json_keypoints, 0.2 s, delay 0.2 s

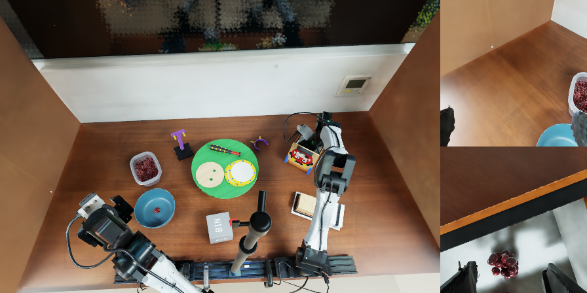R 515 -372 34, 25 13 -96, 52 -85 2, 45. L 128 397 340, 57 69 -45, 77 -64 1, 90. Camera -106 41 1012, 55 0 -83, -3 -100 -2
{"right": {"points": [484.9, -388.1, 149.0, 497.6, -344.5, 33.2, 531.6, -400.4, 34.4]}, "left": {"points": [59.0, 314.8, 393.3, 170.3, 361.8, 340.0, 85.8, 432.2, 339.3]}}

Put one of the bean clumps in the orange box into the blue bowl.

{"right": {"points": [486.7, -385.5, 139.6, 497.1, -341.8, 23.5, 531.1, -398.3, 24.0]}, "left": {"points": [59.1, 314.6, 393.3, 170.4, 361.6, 339.9, 85.6, 432.2, 339.3]}}
